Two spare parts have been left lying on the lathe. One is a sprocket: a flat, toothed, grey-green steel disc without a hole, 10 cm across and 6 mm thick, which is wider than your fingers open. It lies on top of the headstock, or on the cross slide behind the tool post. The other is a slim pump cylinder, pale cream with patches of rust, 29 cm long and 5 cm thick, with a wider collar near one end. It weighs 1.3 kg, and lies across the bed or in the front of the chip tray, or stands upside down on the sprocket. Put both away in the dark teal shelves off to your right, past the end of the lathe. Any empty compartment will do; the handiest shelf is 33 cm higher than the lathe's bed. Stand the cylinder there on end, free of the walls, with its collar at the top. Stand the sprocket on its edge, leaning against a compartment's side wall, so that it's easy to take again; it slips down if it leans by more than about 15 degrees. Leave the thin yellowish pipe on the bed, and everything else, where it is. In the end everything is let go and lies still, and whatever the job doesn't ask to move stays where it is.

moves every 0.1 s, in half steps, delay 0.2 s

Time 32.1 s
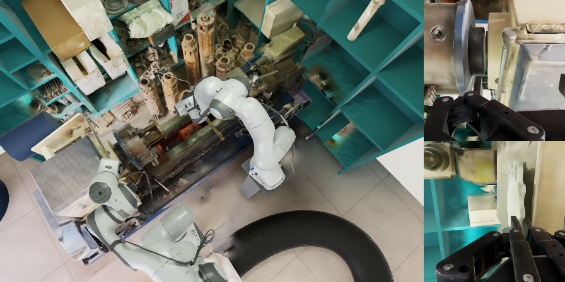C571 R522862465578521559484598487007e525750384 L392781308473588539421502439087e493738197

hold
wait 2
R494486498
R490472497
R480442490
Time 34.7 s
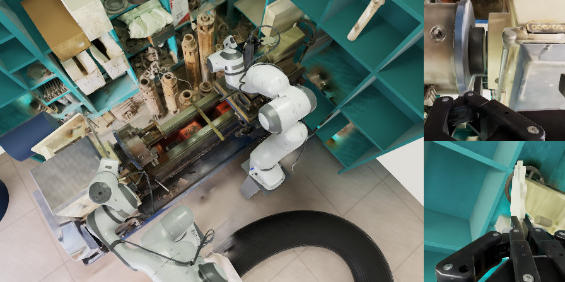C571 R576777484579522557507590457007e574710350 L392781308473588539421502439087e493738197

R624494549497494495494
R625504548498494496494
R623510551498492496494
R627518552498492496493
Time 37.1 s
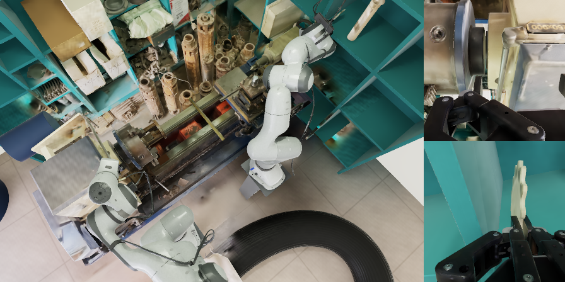C571 R680797538571514569568514428007e587744404 L392781308473588539421502439087e493738197

R498502506487494490494
R499502502494498495494
hold
hold
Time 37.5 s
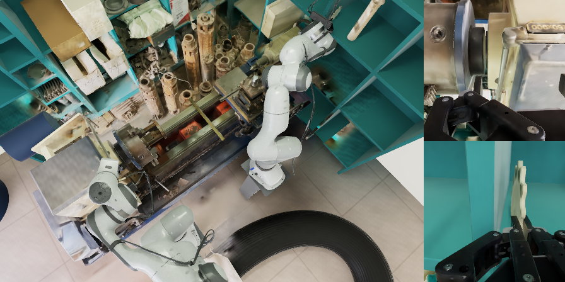C571 R680797539570514571571498430007e587746406 L392781308473588539421502439087e493738197

hold
hold
R499502502494500495494
R498504506487502490493
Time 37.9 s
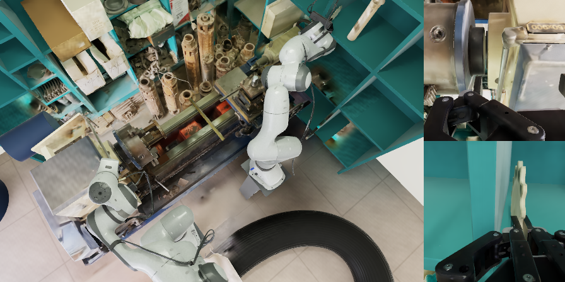C571 R680797539570514570571498430007e586746406 L392781308473588539421502439087e493738197

R497504508486502489494
R498504506487502487494
R499508502492502494494
R500510500
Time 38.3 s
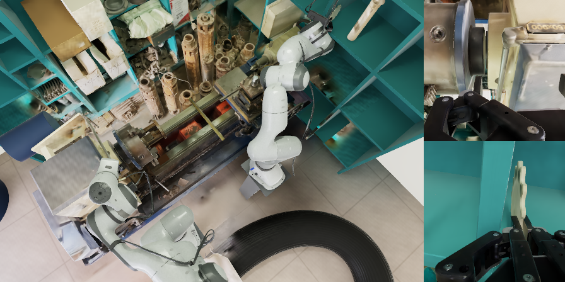C571 R680797540571514569570487430007e585748407 L392781308473588539421502439087e493738197

R500514500
R500518500
R500500500
R500500500500500500494
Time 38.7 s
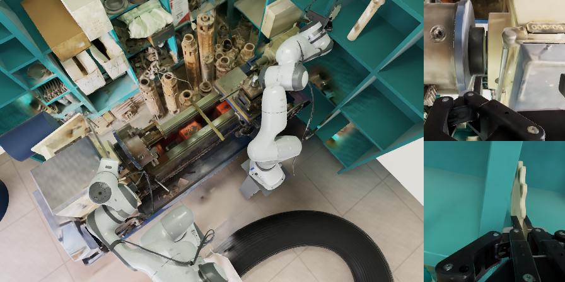C571 R680797540572513568569484429007e584748408 L392781308473588539421502439087e493738197

hold
hold
R499500502
R496500505
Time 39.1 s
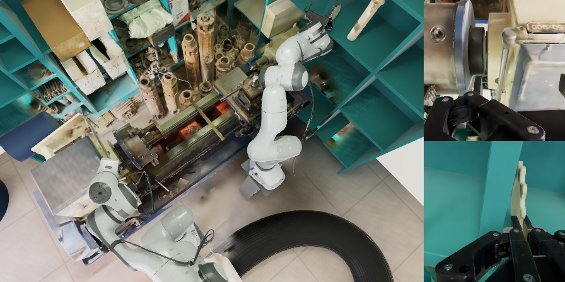C571 R680797540573513568569484429007e584748408 L392781308473588539421502439087e493738197

R496500505
hold
hold
hold
R499504502
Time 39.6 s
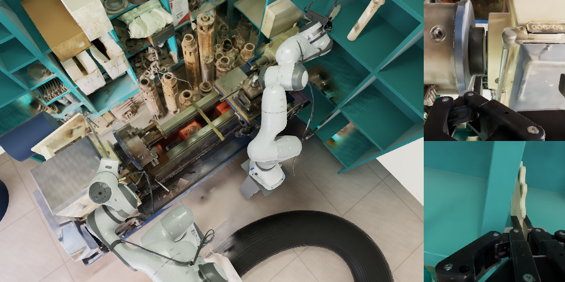C571 R679797541573513568569484429007e584748408 L392781308473588539421502439087e493738197

R499508502
R499512502
R497516500
R497516500
R497516500
R497514500
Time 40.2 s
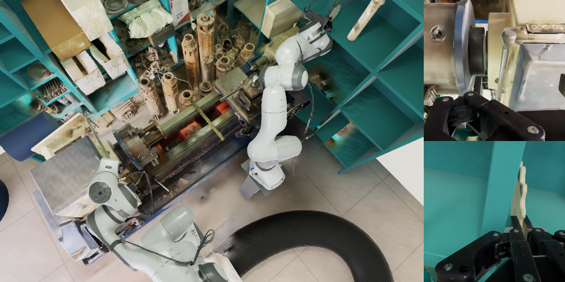C571 R679797541573512567569484429007e584749408 L392781308473588539421502439087e493738197

R497514500
R497516500
R497516500
R497514500
R497514500
R498510499499500502514
R500508497499500502510
R501506496499500502509
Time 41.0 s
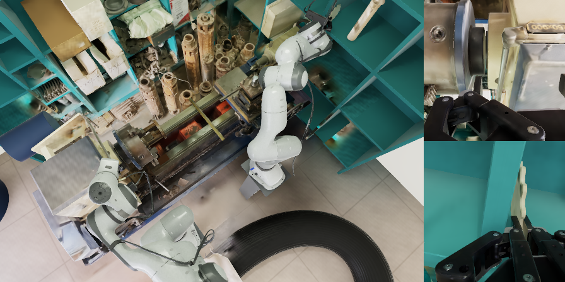C571 R679797541573512567568484429007e584749408 L392781308473588539421502439087e493738197

R496506502
R491506498
R485506493
R475504483
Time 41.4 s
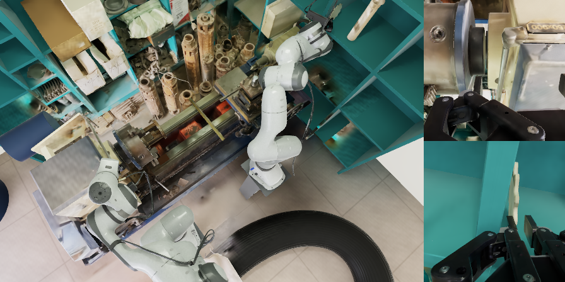C571 R680797540573512567568484429016e584748407 L392781308473588539421502439087e493738197

R467504477
R467502474
R468502472
R466490463
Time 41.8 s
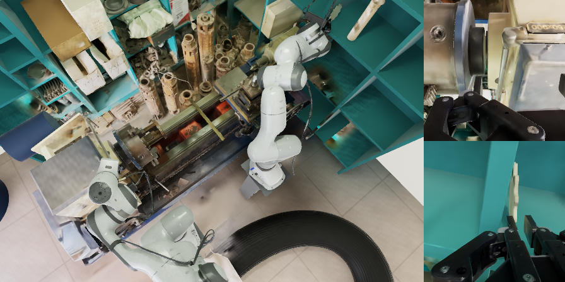C571 R675796536573512567568484429016e580743404 L392781308473588539421502439087e493738197

R464480452
R461468436
R459462429
R461464433
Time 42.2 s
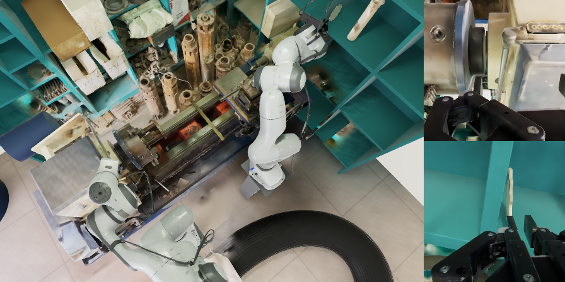C571 R669791530573512568569484429016e576735398 L392781308473588539421502439087e493738197

R466470440
R477484459
R483494474
R491504488
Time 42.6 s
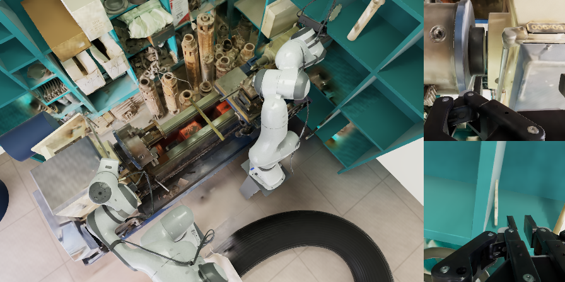C571 R661782517573512567568484429016e574724384 L392781308473588539421502439087e493738197

R495508493
R498508496
R498508496
R498508496
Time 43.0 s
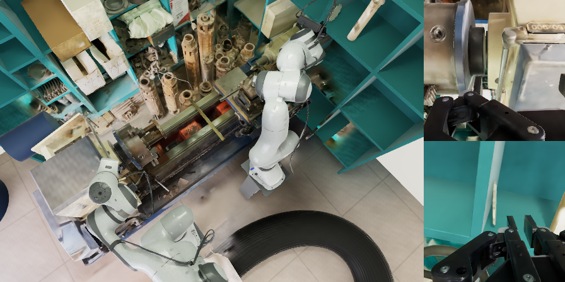C571 R661781516573512567568484429016e575722381 L392781308473588539421502439087e493738197

R498508496
R497506498
hold
hold
hold
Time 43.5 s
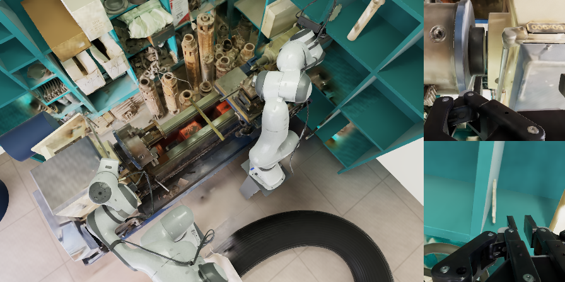C571 R660782516573513567568484429016e575722381 L392781308473588539421502439087e493738197

hold
hold
hold
hold
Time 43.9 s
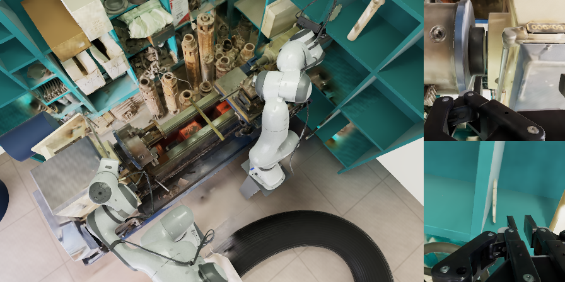C571 R660782516573513567568484429016e575722381 L392781308473588539421502439087e493738197

hold
hold
hold
hold
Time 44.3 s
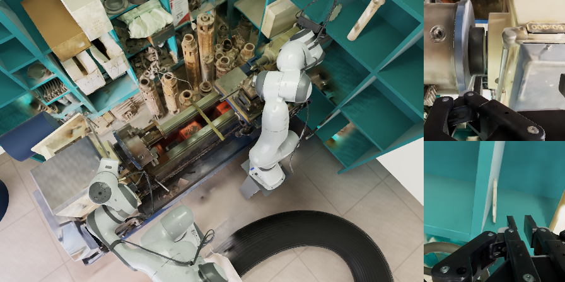C571 R660782516573513567569484429016e575722381 L392781308473588539421502439087e493738197

hold
hold
hold
hold
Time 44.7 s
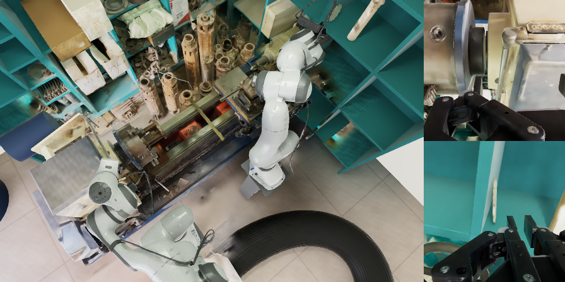C571 R660782516573513567569484429016e575722381 L392781308473588539421502439087e493738197

done
